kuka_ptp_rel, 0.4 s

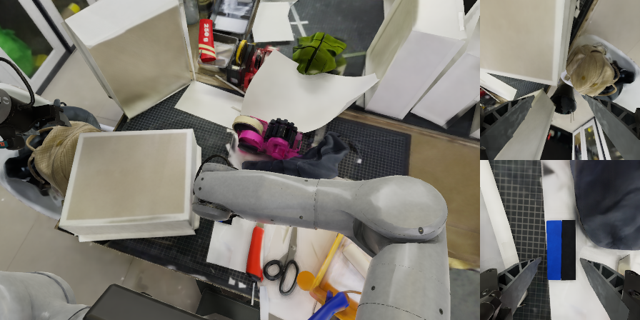R joints -12 -81 -21 -98 156 -2 -70, 309 75 14, 15 1 -99, 9 -100 0, 63. L joints 176 -17 -175 -102 38 -59 -47, 325 520 188, 33 -1 -94, -46 87 -17, 83. Camera 103 -37 787, 42 14 -90, 32 -95 0

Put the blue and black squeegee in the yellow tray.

R: PTP_REL {A1 0.06, A2 -0.24, A3 0.14, A4 0.31, A5 0.03, A6 0.11, A7 0.03}
R: GRIP(63.2)
